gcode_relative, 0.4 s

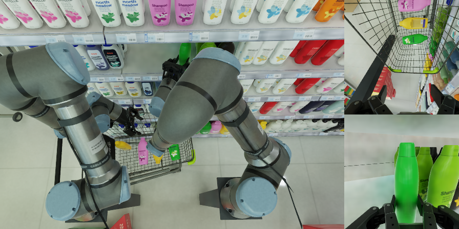R 605 -99 106, 91 -36 -21, -37 -93 1, 45. L 364 125 -157, -17 -60 -78, 98 -6 -17, 87. Camera -4 -48 948, 37 1 -93, -2 -100 -1

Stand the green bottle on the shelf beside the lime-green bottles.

T1 G91 G1 X20.7 Y-4.5 Z-0.1 A0.0 B0.1 C-3.5 S5.1
T2 G91 G1 X0.3 Y-8.2 Z-15.5 A1.9 B2.9 C4.4 S87.6
